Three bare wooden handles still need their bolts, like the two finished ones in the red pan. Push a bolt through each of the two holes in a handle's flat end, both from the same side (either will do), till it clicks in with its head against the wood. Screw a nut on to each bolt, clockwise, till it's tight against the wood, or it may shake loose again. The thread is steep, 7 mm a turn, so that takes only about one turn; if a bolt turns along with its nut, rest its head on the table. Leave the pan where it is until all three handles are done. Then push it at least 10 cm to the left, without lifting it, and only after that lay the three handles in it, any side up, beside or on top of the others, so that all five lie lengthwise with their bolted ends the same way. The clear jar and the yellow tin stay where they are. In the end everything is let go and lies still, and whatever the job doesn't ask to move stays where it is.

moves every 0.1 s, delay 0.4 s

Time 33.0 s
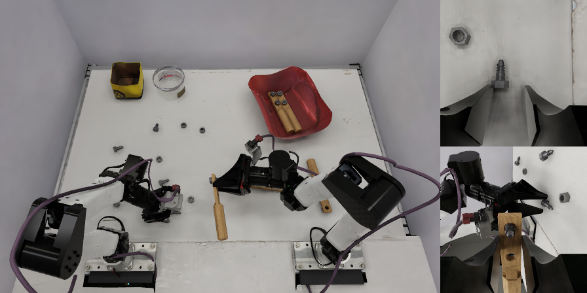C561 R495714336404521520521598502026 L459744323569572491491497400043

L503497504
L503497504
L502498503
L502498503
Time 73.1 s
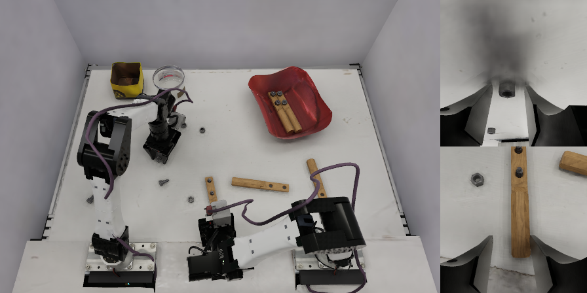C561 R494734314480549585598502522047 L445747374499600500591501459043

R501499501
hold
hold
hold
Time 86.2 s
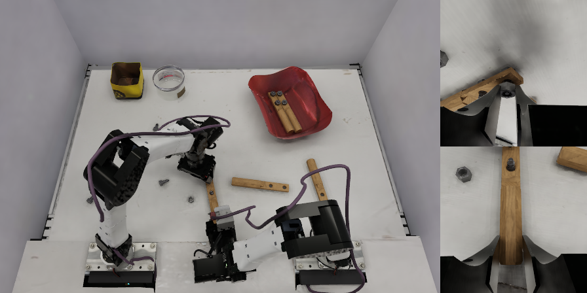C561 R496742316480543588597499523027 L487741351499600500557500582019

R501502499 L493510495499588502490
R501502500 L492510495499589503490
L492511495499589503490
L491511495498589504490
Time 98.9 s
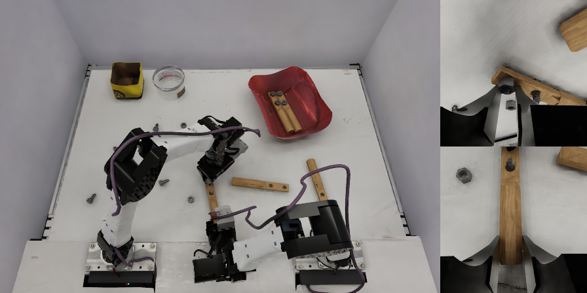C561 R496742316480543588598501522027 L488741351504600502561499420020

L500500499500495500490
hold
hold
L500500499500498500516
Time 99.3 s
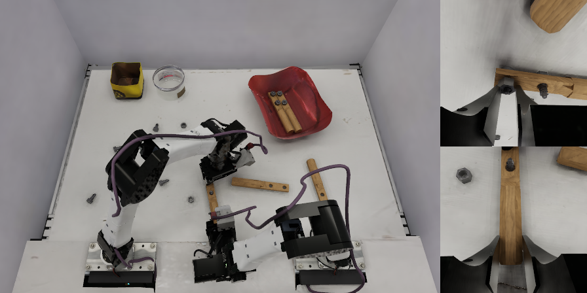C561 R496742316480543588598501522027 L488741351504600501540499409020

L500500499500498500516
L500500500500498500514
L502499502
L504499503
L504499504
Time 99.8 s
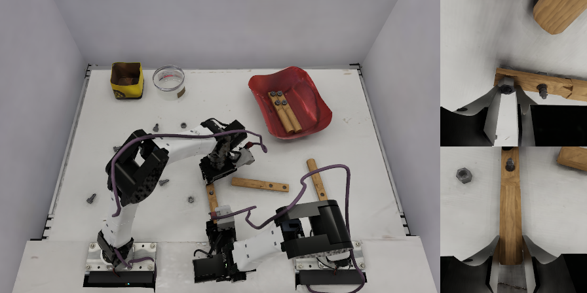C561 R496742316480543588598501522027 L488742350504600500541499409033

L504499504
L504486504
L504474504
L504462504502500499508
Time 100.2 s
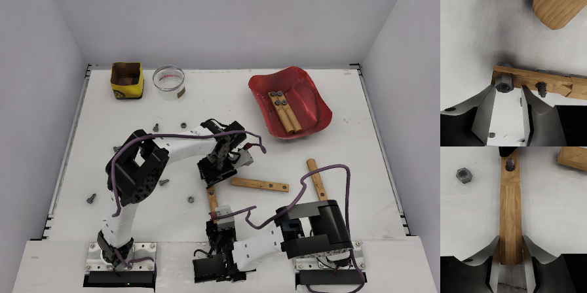C561 R496742316480543588598501522027 L487742350503600500542499409035

L505452504502501498508
L503459503501478498506
L501471500500456498500
L499484498498436499500
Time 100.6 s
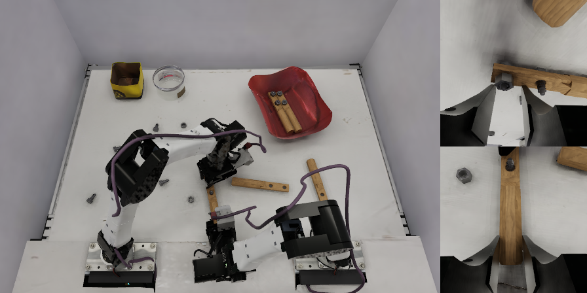C561 R496742316480543588598501522027 L488739350502600499542498409037

L499490498497426499500
L503491498497422498500
L505491498497420498500
L504491497497419498500
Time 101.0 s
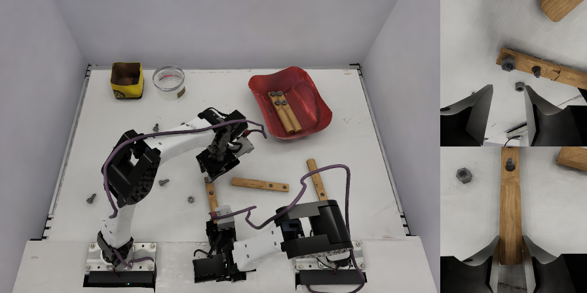C561 R496742316480543588598501522027 L488731351503600501573498431042

L504492497497418498500
L498493492499432498500
L493494487500447499500
L488494483501460499500
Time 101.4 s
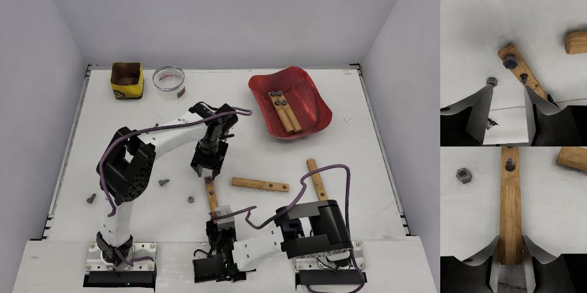C561 R496742316480543588598501522027 L487731351502600500599498490042

L487494483502467499500
L485495484502470499500
L483496484502471500500
L483502485502472500500
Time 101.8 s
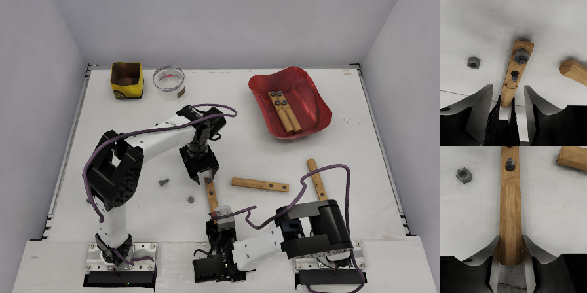C561 R496742316480543588598501522027 L483730346500600498589501546042

L483508486502472501500
L489508493502480500500
L494512498502481500500
L498513502503483500500
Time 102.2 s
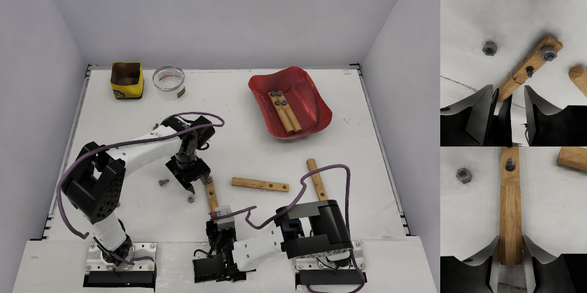C561 R496742316480543588598501522027 L477729339500600498573502569042

L497515501502484500500
L497511501502488501500
L500509504503492500500
L501507505503495499500
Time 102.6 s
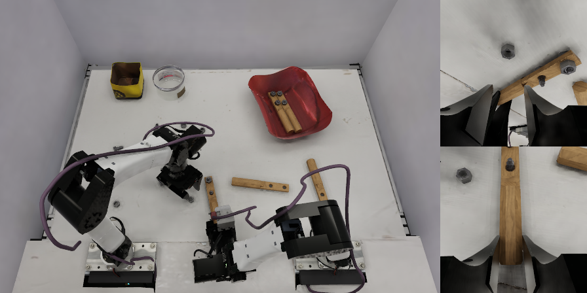C561 R496742316480543588598501522027 L474733335499600497557503582042

L500509503503497500500
L499510502
L499511502
L499511502
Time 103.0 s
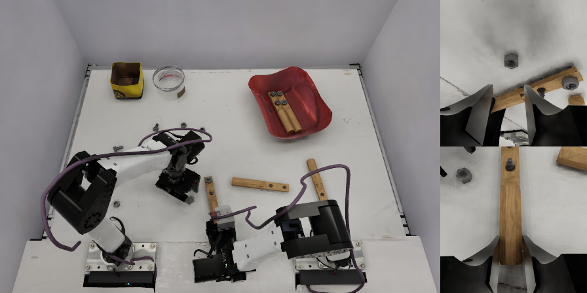C561 R496742316480543588598501522027 L473736335498600497549503587042

L499508501
L499507501
L499506500
L498506499
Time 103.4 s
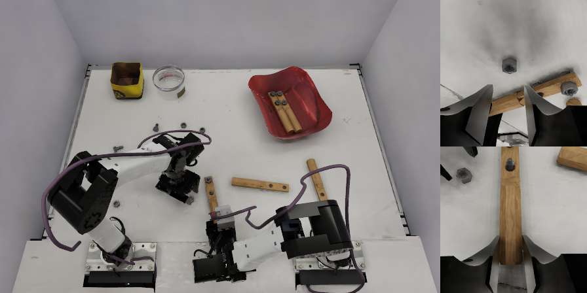C561 R496742316480543588598501522027 L473739335499600499547501588042

L498506499
L497506499
L498505499
L498503499
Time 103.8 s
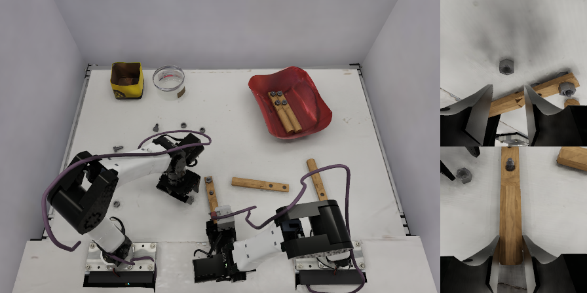C561 R496742316480543588598501522027 L474739336500600500547500588042

hold
hold
hold
hold
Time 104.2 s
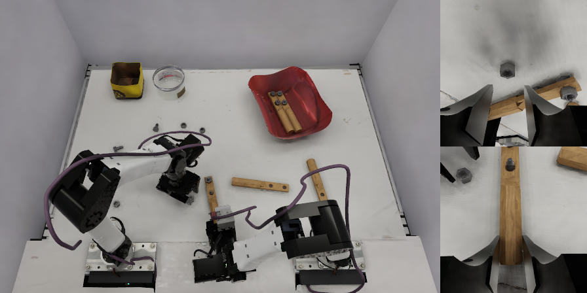C561 R496742316480543588598501522027 L473740335498600499547501588042

L499504499499501499500
L497508500499502499500
L497511499
L498511501
L500509502
L501508503
L501508502
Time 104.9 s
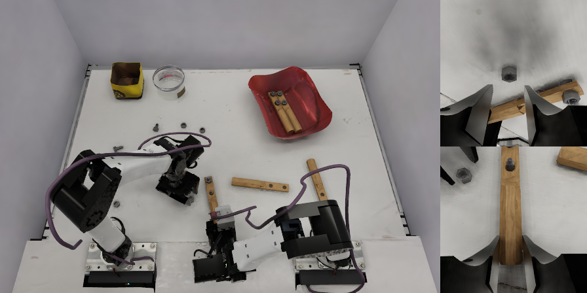C561 R496742316480543588598501522027 L472742335497600499548502588042

L501509502
L501506502
L501504502
L501502502
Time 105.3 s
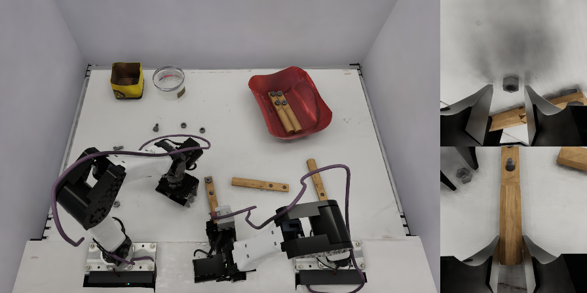C561 R496742316480543588598501522027 L471745335497600499548502588042

L501502502
L501502502
L501502502
L501502501
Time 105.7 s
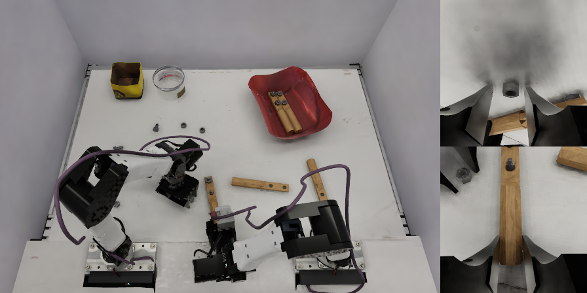C561 R496742316480543588598501522027 L471746335498600499548502587042

L501502501
hold
hold
L501502500500501500460
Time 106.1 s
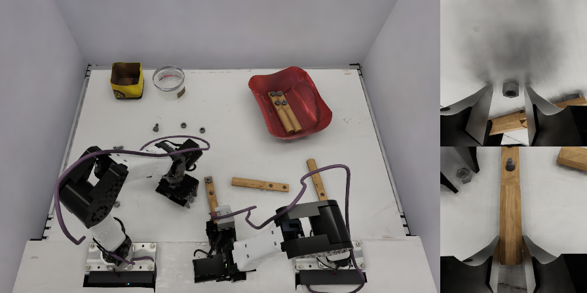C561 R496742316480543588598501522027 L471746335498600498549502587042

L501502500500501500460
L499501498499501500471
L497501495498500501482
L497501495498500501482
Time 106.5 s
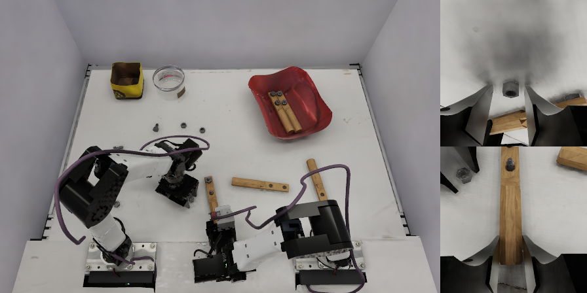C561 R496742316480543588598501522027 L472747336500600500549500587029

L497501495498500501481
L497501495
L497501495
L497501495
L497501495
L497501495
L497501495
L497501495
L497501495
L497488496
L497474495
L499461496498499501490
L503449498499497501490
L516446505501494499490
L523451505501491499490
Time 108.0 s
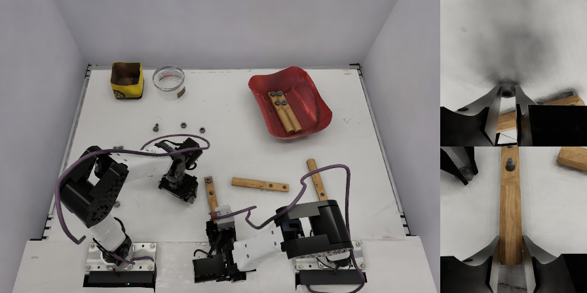C561 R496742316480543588598501522027 L472746336500600500549500587019

L530466503499490500490
L533478502498489501490
L525488501498490502490
L522494501498490501490
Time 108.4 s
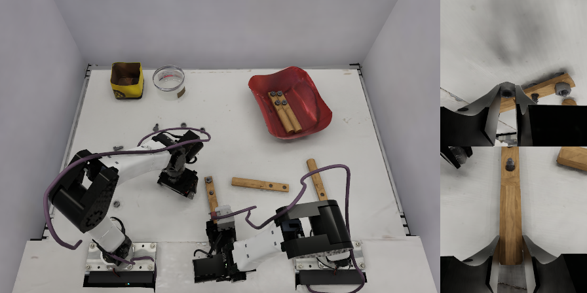C561 R496742316480543588598501522027 L475735338500600500546500589019

L520494502499491500490
L521493504500491500490
L521493504501493499490
L516494503501494499490
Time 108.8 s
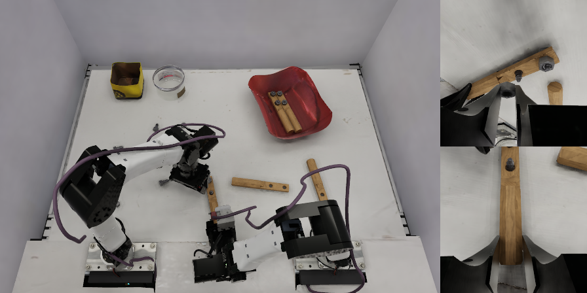C561 R496742316480543588598501522027 L483733339499600499540502591019

L511495503501496499490
L509497504502497498490
L509497504502498498490
L509498504503498497490
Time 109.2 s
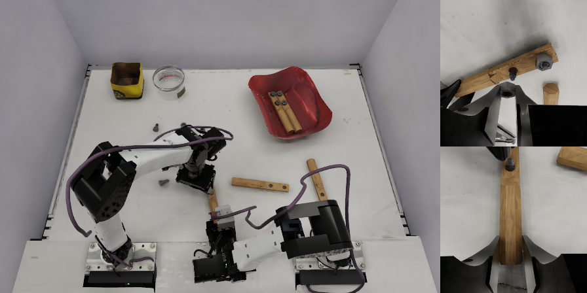C561 R496742316480543588598501522027 L487735339497600497535503594019

L508500502502499498490
L506499501
L504498500
L503496499
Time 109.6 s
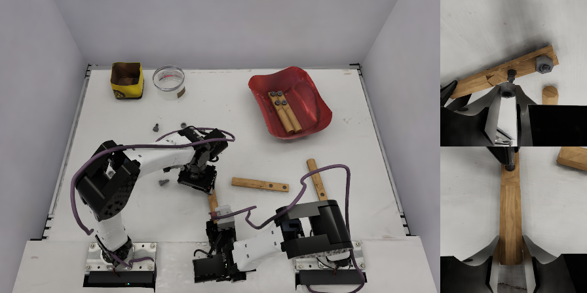C561 R496742316480543588598501522027 L488736340497600498534503594019

L503496498
L503496498
L502496498
L502496498
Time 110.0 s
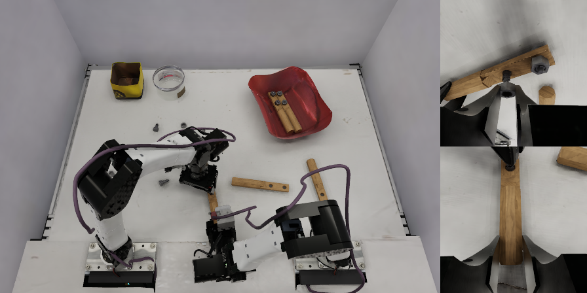C561 R496742316480543588598501522027 L489737340498600499533502594019

L501496499
L501496499
L500496500
L500496500
L500496500
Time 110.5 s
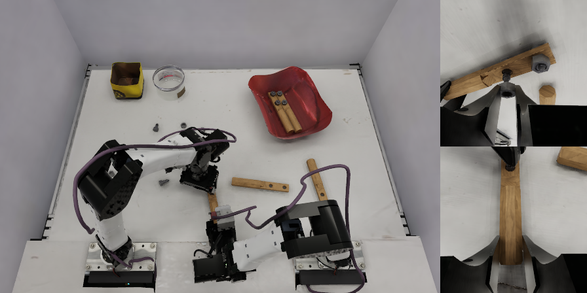C561 R496742316480543588598501522027 L490737340498600499533502594019

L500496500
L500496500
L500496501
L501496501
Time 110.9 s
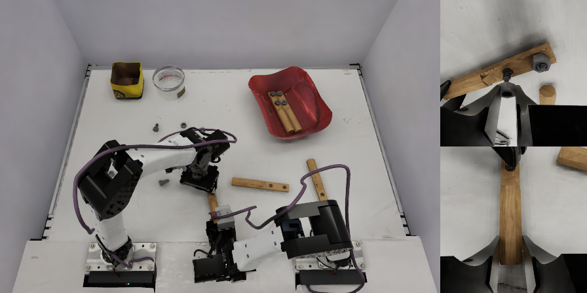C561 R496742316480543588598501522027 L490737340498600499533502594019

L501497501
L501498502
L501499502
L501499501
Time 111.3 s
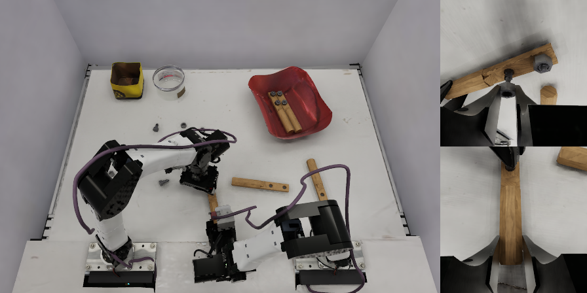C561 R496742316480543588598501522027 L489737340498600498533502594019

L501499501
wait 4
L498500503
L496500505
L495501505
L495502504
L495504503
L496506502
L497509502
L497509502
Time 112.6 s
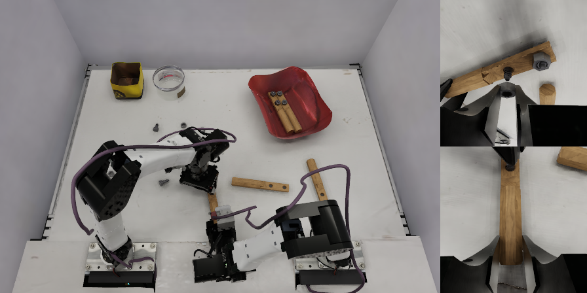C561 R496742316480543588598501522027 L489736340498600499533502595019

L497509502
L496509501
L496509500
L495509500
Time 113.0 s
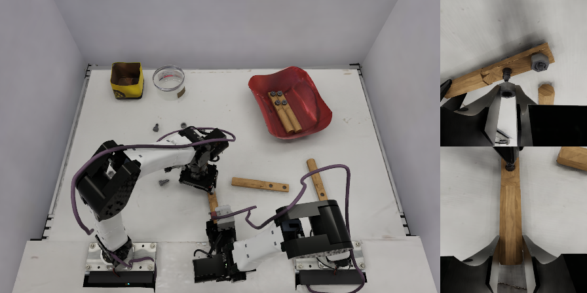C561 R496742316480543588598501522027 L489736341499600499533501595019

L496507498
L498505499
L499503499
L499503499
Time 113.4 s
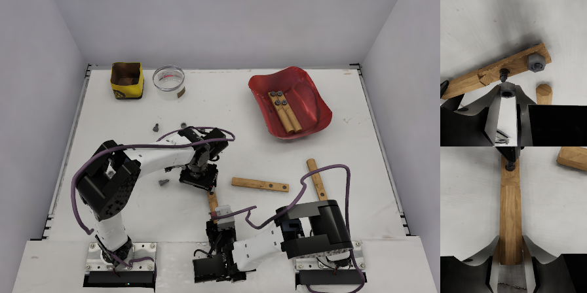C561 R496742316480543588598501522027 L489737341500600500533500594019

L499503499
L499503499
L499502499
hold
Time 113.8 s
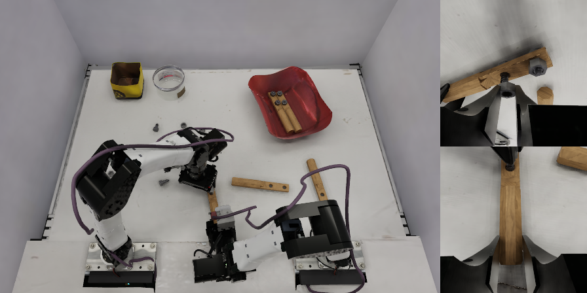C561 R496742316480543588598501522027 L489738341499600500533501594019

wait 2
L499500498
L498501496
L498501496
L499501497
hold
L499500499
L499502498
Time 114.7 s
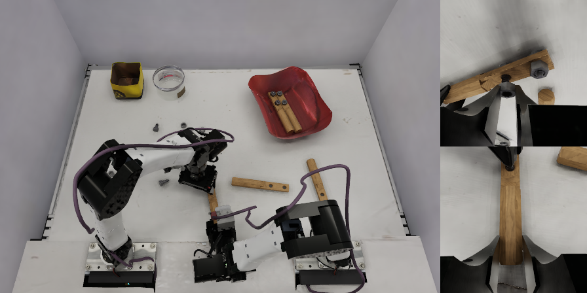C561 R496742316480543588598501522027 L488739340499600498533502594019

L499503498
L498505498
L498507498
L497510498501507501490
L497513498501515501490
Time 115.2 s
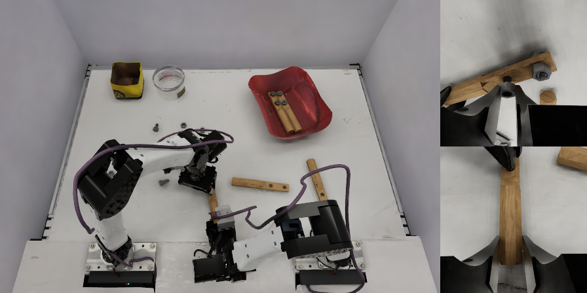C561 R496742316480543588598501522027 L488739340499600498533502594019

L497514498500537501490
L497514498500556501490
L497514498500570502490
L496514497500578503490
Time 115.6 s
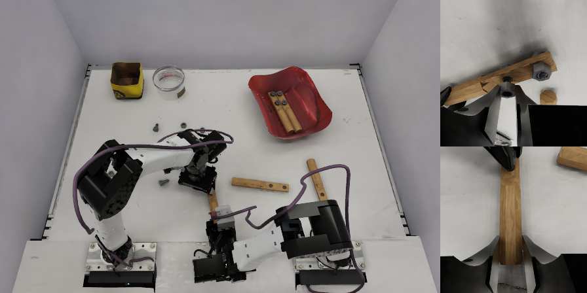C561 R496742316480543588598501522027 L488739340500600499537501593019

L495514497501581504490
L495509498502584502490
L494509498502585503490
L493509498502585503490
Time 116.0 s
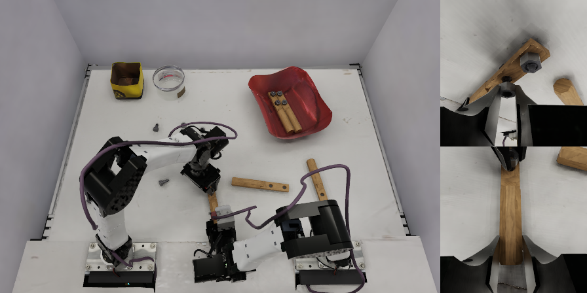C561 R496742316480543588598501522027 L489741341502600499579499561020

L492509498502585504490
L492510498501585504490
L491510498501586505490
L490510499501586506490
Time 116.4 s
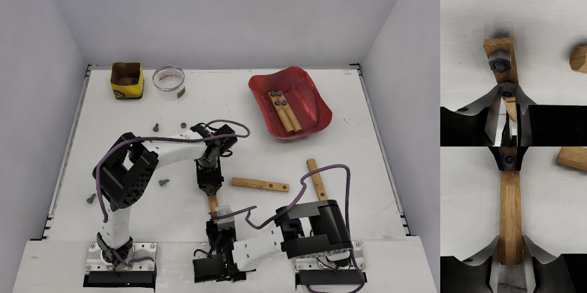C561 R496742316480543588598501522027 L490741341504600500599497489019

L489510499501585506490
L489511499501585506490
L489511499501577506490
L489511500501569505490
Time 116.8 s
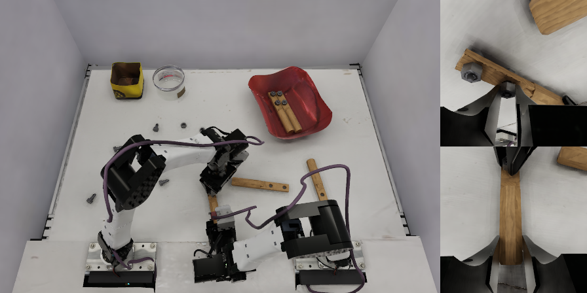C561 R496742316480543588598501522027 L491741341505600501562498422019

L489511500500560505490
L489512501500555505490
L492505501500547505490
L495498501500541505490
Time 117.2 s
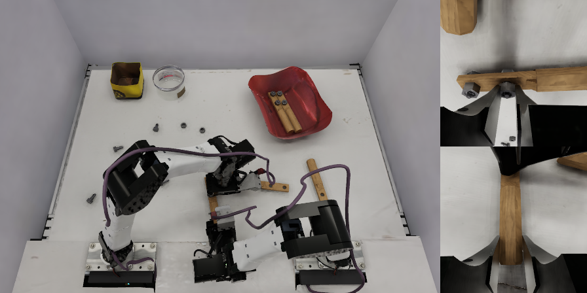C561 R496742316480543588598501522027 L492741339505600500492501400019

L495498501500528504490
L495498501501517503490
L495498502501509502490
L495498502501505502490
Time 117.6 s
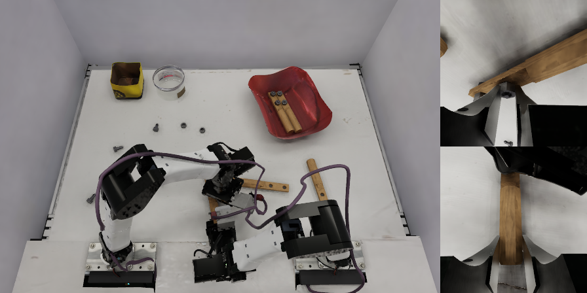C561 R496742316480543588598501522027 L492742339503600499448500415019

L495498502501503502490
L495498502501502502490
L495498502
L495498502
